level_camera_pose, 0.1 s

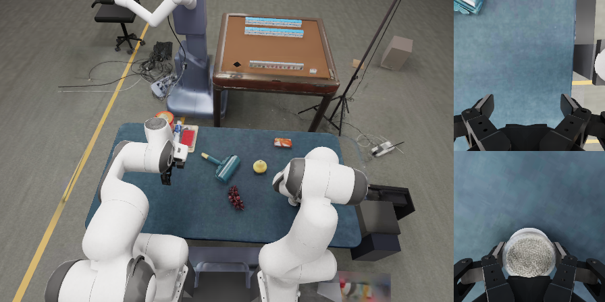R 386 1234 543, 0 100 0, 45 0 -89, 58. L -222 946 526, -1 100 -2, -9 -2 -100, 85. Camera 1255, 2 82 57, 100 -2 0
R596809386500600500545500411058 L444737382499600498491498400085

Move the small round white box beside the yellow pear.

R596809386500600500545500411018
